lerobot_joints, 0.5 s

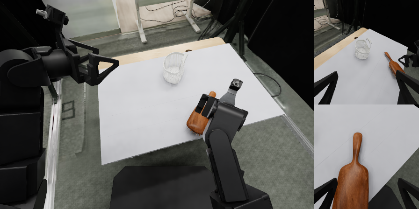R joints 6 -5 15 -114 24 -39 78, 447 -188 115, 52 -29 -80, -49 -87 0, 99. L joints 10 -26 3 120 61 -15 -69, 507 172 313, 61 -69 -40, -68 -71 19, 99. Torso joints 120. Base. Camera 217 25 572, 49 2 -87, 0 -100 -2
{"right_j1.pos": 6.1, "right_j2.pos": -5.5, "right_j3.pos": 15.4, "right_j4.pos": -113.8, "right_j5.pos": 23.8, "right_j6.pos": -38.9, "right_j7.pos": 78.4, "right_grip.pos": 99, "left_j1.pos": 10.1, "left_j2.pos": -26.0, "left_j3.pos": 2.8, "left_j4.pos": 120.3, "left_j5.pos": 60.7, "left_j6.pos": -15.5, "left_j7.pos": -68.8, "left_grip.pos": 99, "t1.pos": 120.0, "forward.pos": 0.0, "left.pos": 0.0, "turn_left.pos": 0.0}

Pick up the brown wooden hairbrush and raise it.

{"right_j1.pos": 6.1, "right_j2.pos": -5.5, "right_j3.pos": 15.4, "right_j4.pos": -113.7, "right_j5.pos": 23.8, "right_j6.pos": -38.8, "right_j7.pos": 78.4, "right_grip.pos": 99, "left_j1.pos": 10.1, "left_j2.pos": -26.0, "left_j3.pos": 2.8, "left_j4.pos": 120.3, "left_j5.pos": 60.7, "left_j6.pos": -15.5, "left_j7.pos": -68.8, "left_grip.pos": 99, "t1.pos": 120.0, "forward.pos": 22.0, "left.pos": 11.4, "turn_left.pos": -0.7}
